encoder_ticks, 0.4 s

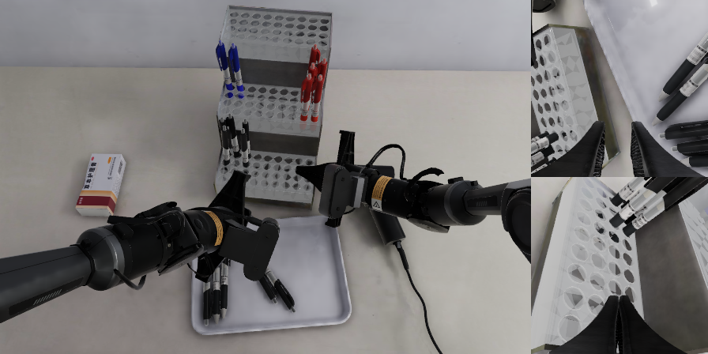R joints 14 127 -56 -57 -49 -24, 423 -36 75, 45 80 -38, 74 -11 66, 0. L joints -41 96 -46 20 13 54, 299 64 108, 47 -30 -83, -77 33 -55, 18. Camera 12 5 718, 52 4 -85, 4 -100 -2
2207,3494,1406,1400,1487,1776,0,1576,3140,1526,2281,2191,2659,18

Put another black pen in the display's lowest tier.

2208,3500,1411,1394,1497,1782,0,1514,3201,1423,2269,2386,2792,17
